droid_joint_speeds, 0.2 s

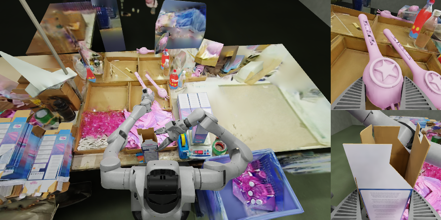R joints -39 -54 -22 -142 41 -53 69, 268 51 278, -24 78 -58, 96 29 0, 104. L joints 25 17 46 -64 -72 22 41, 826 131 77, 82 3 -57, 15 -97 17, 78. Camera -173 9 1280, 56 -2 -82, 0 -100 3

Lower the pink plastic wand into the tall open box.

[0.00, 0.00, 0.00, 0.00, 0.00, 0.00, 0.00, 0.19, 0.02, 0.01, -0.01, -0.02, 0.01, -0.01, 0.00, 0.42]
